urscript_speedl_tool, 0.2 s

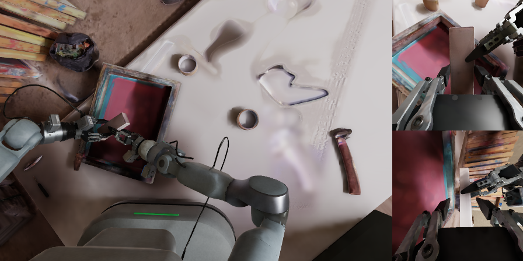R -383 939 46, -82 34 45, -36 -93 5, 64. L -405 943 50, 63 77 11, 40 -20 -89, 50. Camera 1147, -7 100 4, 100 7 0

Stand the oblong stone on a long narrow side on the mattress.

speedl(in_tool([0.001, 0.001, 0.008, 0.00, 0.00, 0.00]), a=5) # right
rq_move(92) # right
speedl(in_tool([0.000, 0.001, -0.003, 0.00, 0.00, 0.00]), a=5) # left
rq_move(170) # left
